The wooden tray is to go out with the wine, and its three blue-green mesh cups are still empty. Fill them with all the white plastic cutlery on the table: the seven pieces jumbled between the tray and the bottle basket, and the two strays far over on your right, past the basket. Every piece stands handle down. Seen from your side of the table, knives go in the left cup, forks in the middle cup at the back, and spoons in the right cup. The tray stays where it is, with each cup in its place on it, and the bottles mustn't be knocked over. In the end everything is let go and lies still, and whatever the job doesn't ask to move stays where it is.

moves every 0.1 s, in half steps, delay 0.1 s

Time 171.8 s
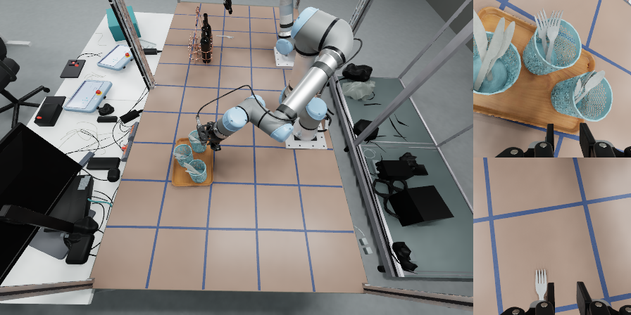C560 R501703684534594494482500402025 L477702391463588530467457584028

L511476534514490490500
L505488518508496496500
L500494508
L500496504
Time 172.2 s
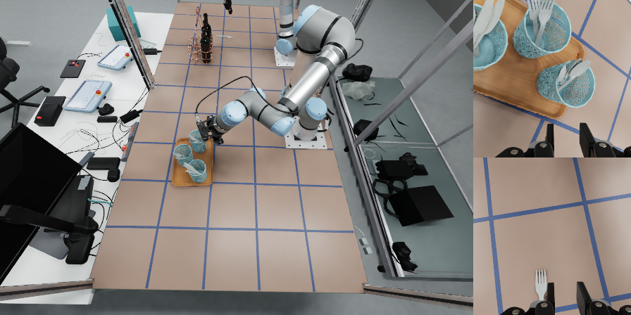C560 R501703684534594494482500402025 L479700395466588534461454580028

hold
hold
hold
hold
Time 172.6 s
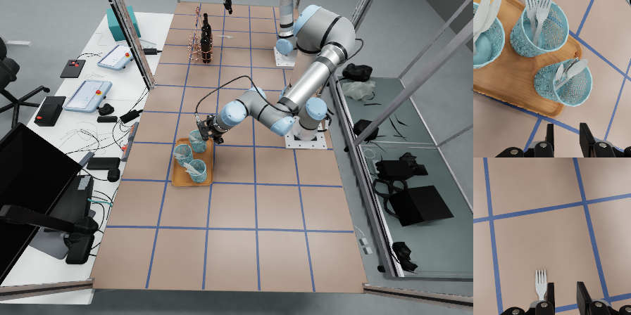C560 R501703684534594494482500402025 L478699395466587535461453580028

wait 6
R488518508
R457568527
R418640553
R386712574
